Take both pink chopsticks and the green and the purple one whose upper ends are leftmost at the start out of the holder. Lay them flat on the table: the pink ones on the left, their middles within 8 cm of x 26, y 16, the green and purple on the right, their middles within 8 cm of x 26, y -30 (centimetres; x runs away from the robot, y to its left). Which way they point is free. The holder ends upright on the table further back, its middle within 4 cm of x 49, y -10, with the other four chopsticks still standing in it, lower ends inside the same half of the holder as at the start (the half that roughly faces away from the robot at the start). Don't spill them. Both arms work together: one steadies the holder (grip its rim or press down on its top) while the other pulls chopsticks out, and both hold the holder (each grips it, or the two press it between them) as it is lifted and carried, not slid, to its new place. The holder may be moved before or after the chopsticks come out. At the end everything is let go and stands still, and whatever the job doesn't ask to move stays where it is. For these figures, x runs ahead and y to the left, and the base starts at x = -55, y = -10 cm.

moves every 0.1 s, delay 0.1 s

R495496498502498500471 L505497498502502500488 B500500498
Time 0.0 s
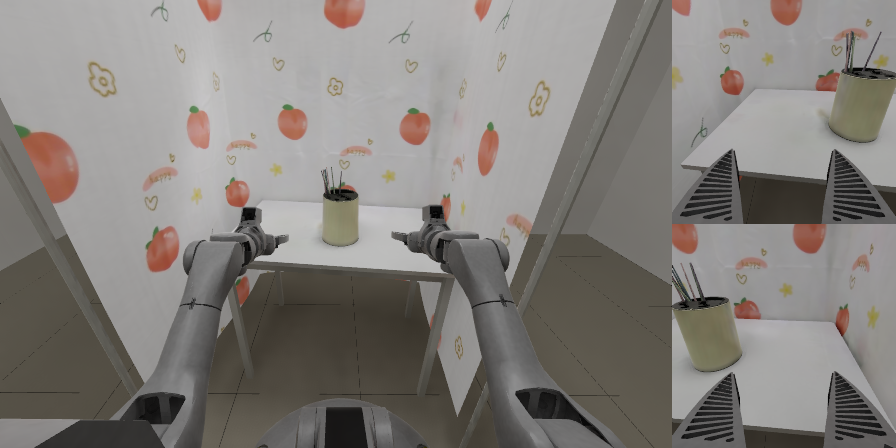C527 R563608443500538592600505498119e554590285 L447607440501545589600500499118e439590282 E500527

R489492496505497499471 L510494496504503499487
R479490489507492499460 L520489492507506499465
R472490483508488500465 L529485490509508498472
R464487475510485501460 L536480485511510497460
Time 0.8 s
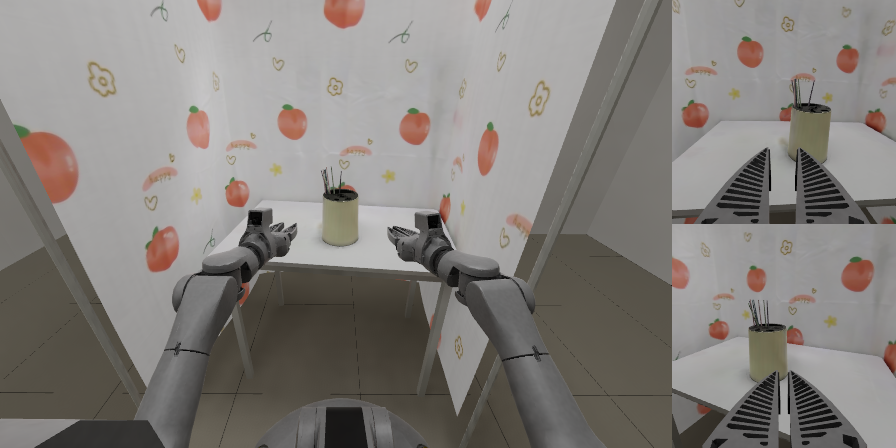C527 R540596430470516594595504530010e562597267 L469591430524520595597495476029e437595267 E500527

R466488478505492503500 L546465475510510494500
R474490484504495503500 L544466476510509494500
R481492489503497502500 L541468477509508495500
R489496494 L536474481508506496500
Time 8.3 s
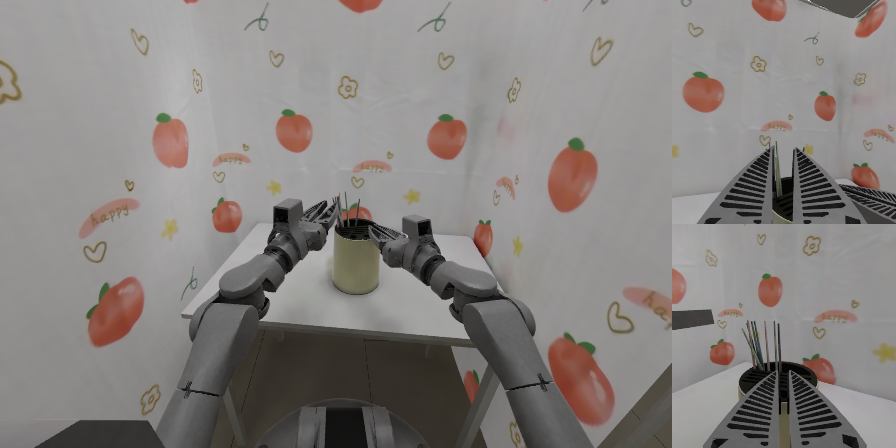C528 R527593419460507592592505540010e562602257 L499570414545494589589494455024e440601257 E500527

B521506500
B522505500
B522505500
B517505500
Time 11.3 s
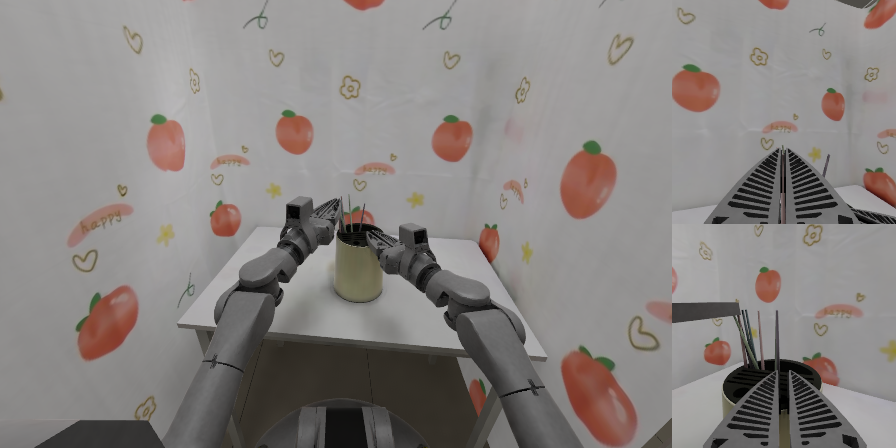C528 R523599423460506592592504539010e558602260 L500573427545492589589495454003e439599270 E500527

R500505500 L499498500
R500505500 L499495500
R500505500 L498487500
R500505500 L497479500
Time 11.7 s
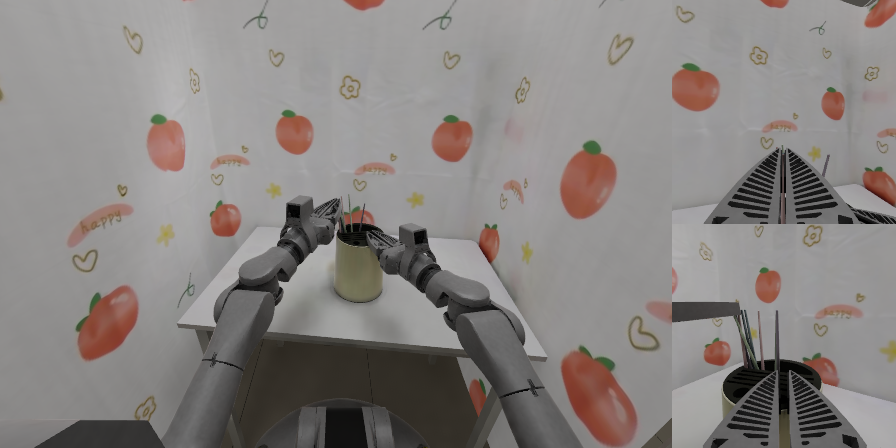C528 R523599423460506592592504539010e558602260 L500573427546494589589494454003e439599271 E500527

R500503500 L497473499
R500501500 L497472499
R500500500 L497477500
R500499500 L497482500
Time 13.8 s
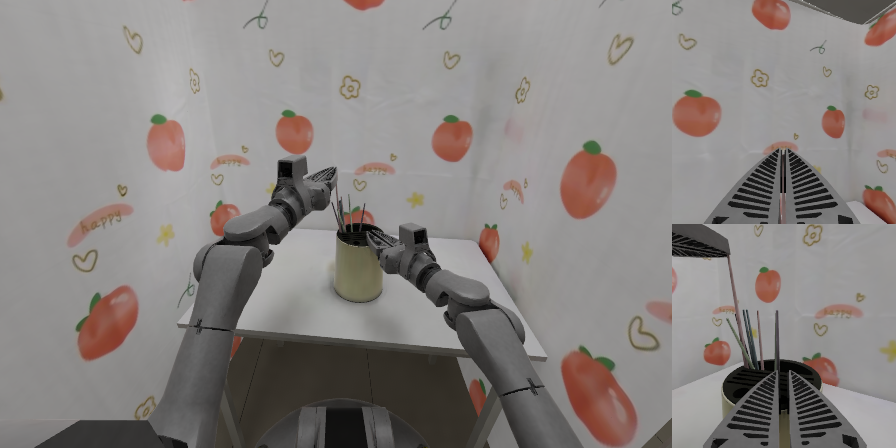C528 R523599423460506592592504539010e558602260 L498548426545493589589494454003e439596279 E500527

R500505499 L497448498
R500505499 L492458500499499499500
R500505499 L488468501498498498500
R500505499 L482488503496496497500
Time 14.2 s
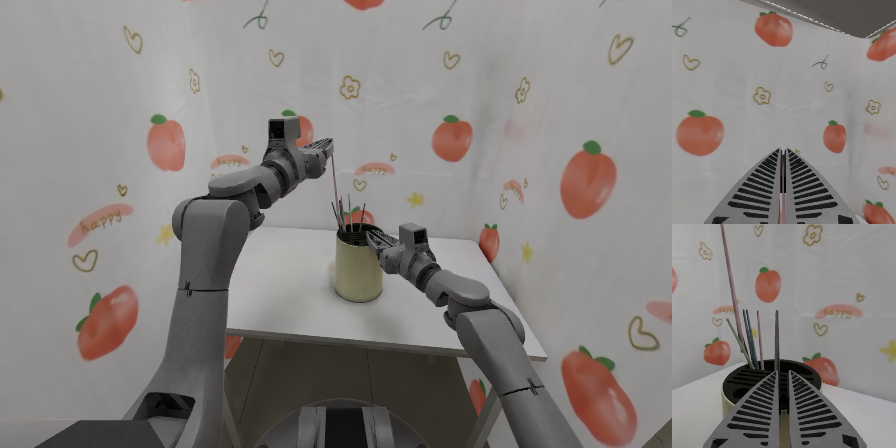C528 R523599423460506592592504539010e558602260 L495530426544494590589493456003e441592288 E500527

R500505499 L477502504495495496500
R500505499 L470523507493494494500
R500505499 L465538509491493493500
R500505499 L463551509490492492500
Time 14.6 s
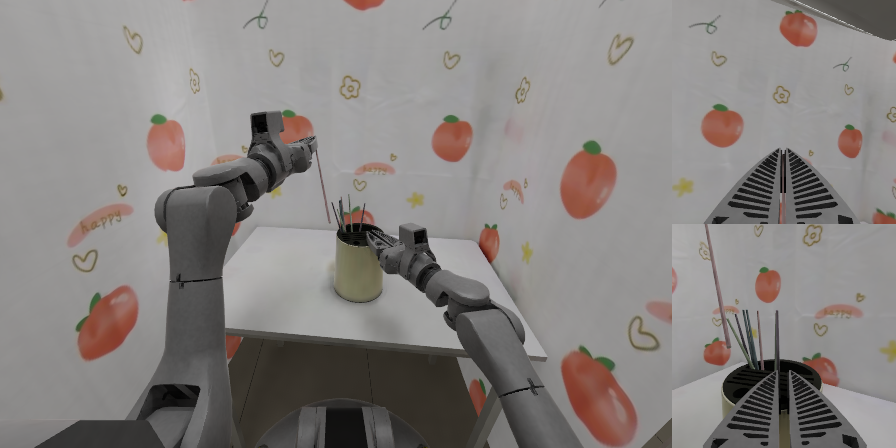C528 R523599423460506592592504539010e558602260 L483533429536498593592484464003e443592288 E500527

R500505499 L463555509490491492500
R500505499 L463556510489492490500
R500505499 L463555511488493489500e503505491
R500505499 L465555512487493487500e501502496
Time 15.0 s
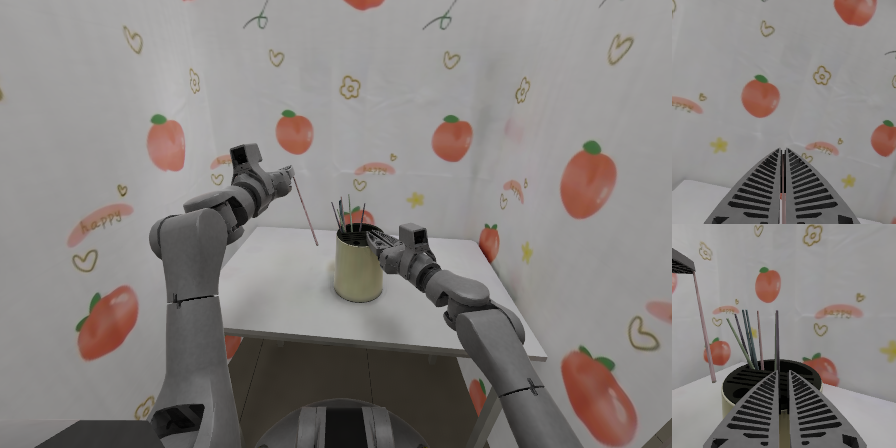C528 R523599423460506592592504539010e558602260 L466553434524507597592467479003e447595283 E500527

R500505499 L465557512487493486500
R500505499 L468555513487494483500
R500505499 L471554513486495481500
R500505499 L475552513486495480500e501492515
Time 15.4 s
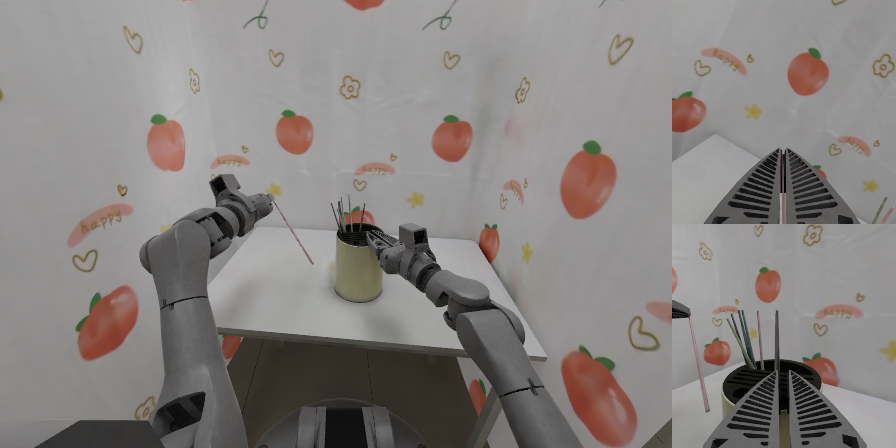C528 R523599423460506592592504539010e558602260 L448577439517521596583444498003e450595283 E500527

R500505499 L478551512486495480500e496492516
R500505499 L477555508486493480500
R500505499 L483553505486491480500
R500505499 L494553501486490479500
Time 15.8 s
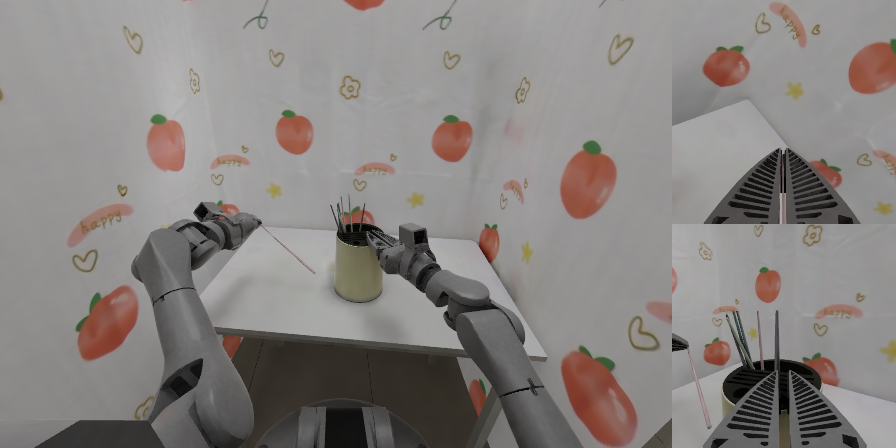C528 R523599423460506592592504539010e558602260 L435601442515536592562424520003e451592289 E500527

R500505499 L498552499487489478500e508494507
R500503499 L500550498488489479500e502497503
R500501499 L492556494487488482500
R500499499 L496547496490490486500
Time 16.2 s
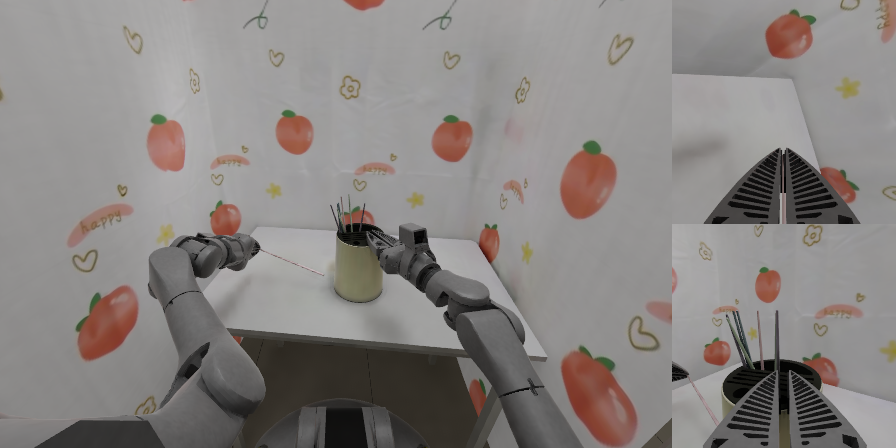C528 R523599423460506592592504539010e558602260 L431624441513549586532416544003e455590292 E500527

R500497499 L502539499493493488500
R500497500 L501530500496495492500e487503498
R500497500 L499523500497497496500e483506495
R500498500 L494523495497498499500
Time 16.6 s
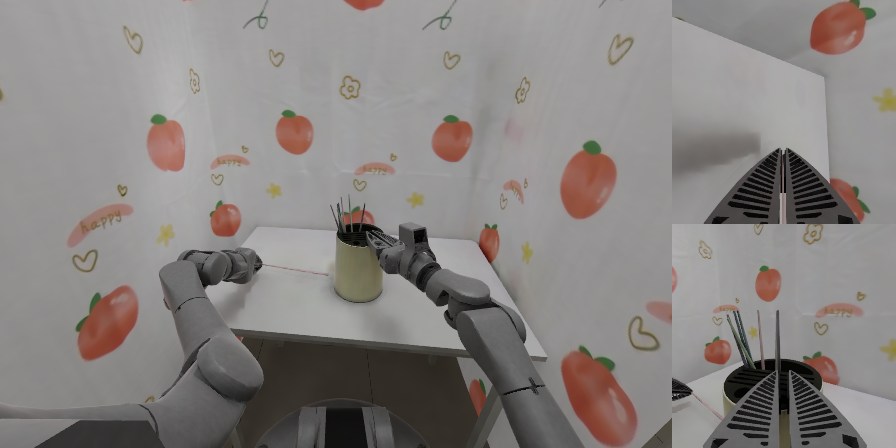C528 R523599423460507591592505539010e558602260 L431638441513555583514416553003e454589293 E500527

R501498500 L496515497
R501498500 L500505500
R500497500 Le493502497
R500498500 Le494502497
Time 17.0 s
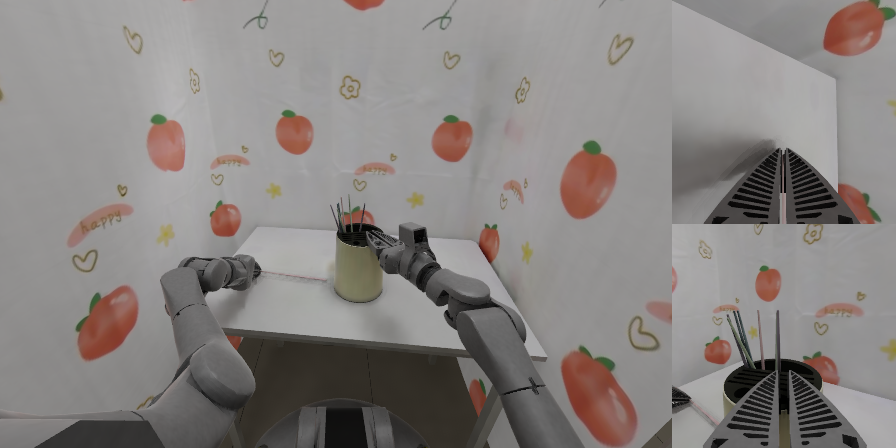C528 R523598423460507591592505540010e558602260 L431642441513555582512417554003e451590292 E500527

R501499501 L497504497
L499503498
L499502499
hold
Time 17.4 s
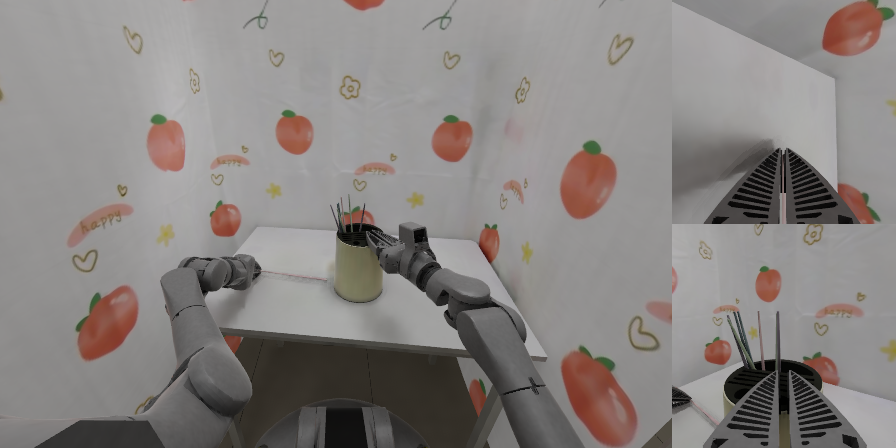C528 R523598423460507591592505540010e558602260 L430643440512556582512417555003e450590291 E500527

hold
hold
hold
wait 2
L500499500500501500515
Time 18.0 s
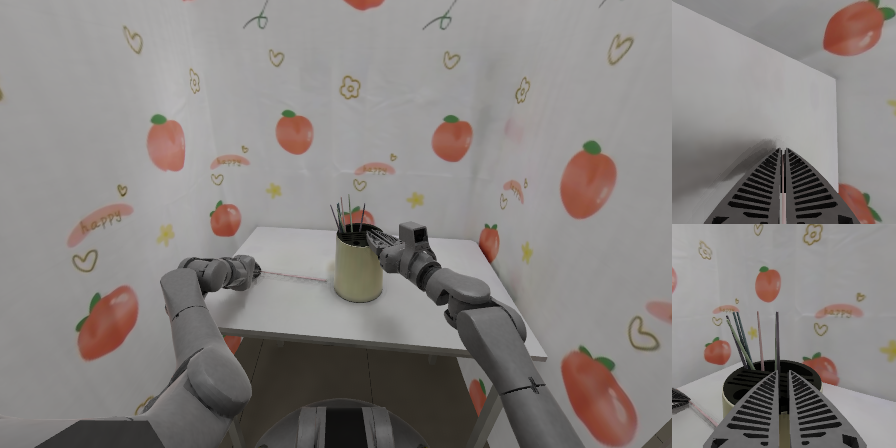C528 R523598423460507592592505539010e558602260 L430643440512556582513417555003e450590291 E500527

L500499500500501500515
L501499500500500500510
L501499501e491503496
L501496499e490504494
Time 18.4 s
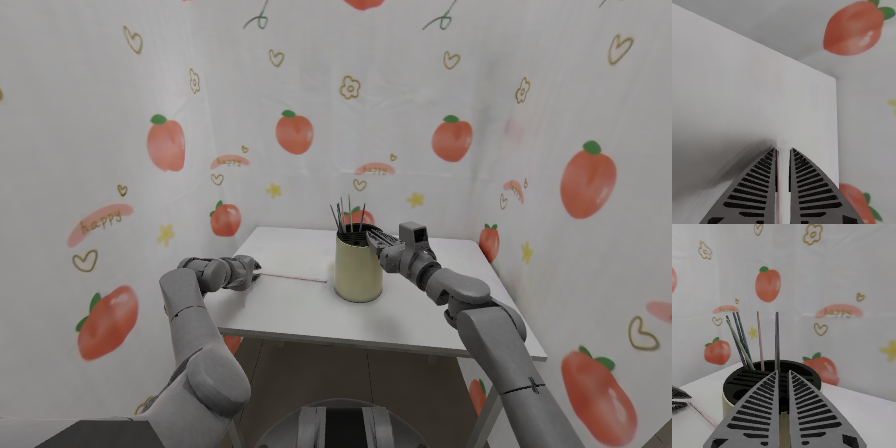C528 R523598423460507592592505539010e558602260 L431643440513556582513417554016e450591291 E500527

L494500493
L504487497501503502500
L512479498503506503500
L521471500505510505500e488504494
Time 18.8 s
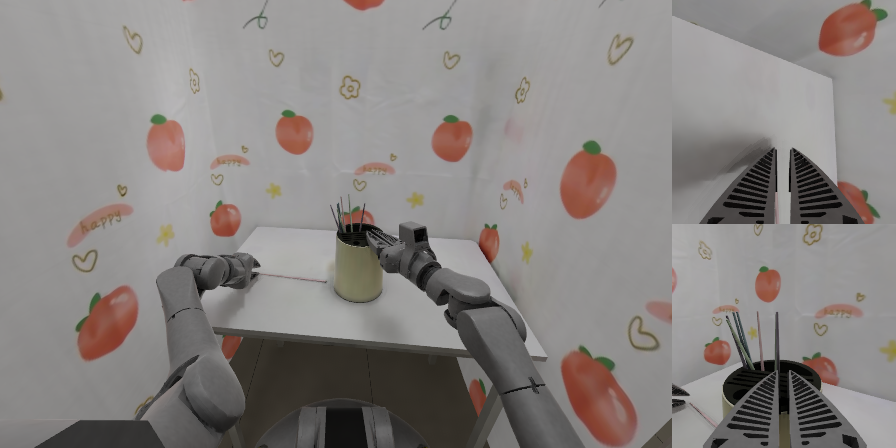C528 R523598423460507592592505539010e558602260 L431638439513555582517417553016e447592289 E500527

L527465501505513507500e483503495
L528463501506516512506
L534456505508519515506
L539452507509519517505
